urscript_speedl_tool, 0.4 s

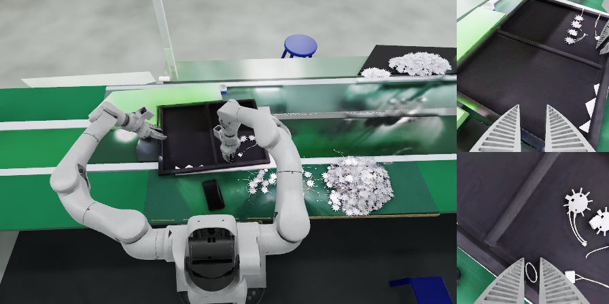R 6 1236 719, 0 100 0, 69 0 72, 20. L -339 1113 792, 45 84 29, 55 -1 -83, 38. Camera 1273, 0 85 52, 100 0 0

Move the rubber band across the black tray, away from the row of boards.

speedl(in_tool([-0.002, 0.001, 0.000, 0.00, 0.00, 0.00]), a=5) # right
rq_move(244) # right
speedl(in_tool([0.000, 0.000, 0.000, 0.00, 0.00, 0.00]), a=5) # left
rq_move(172) # left
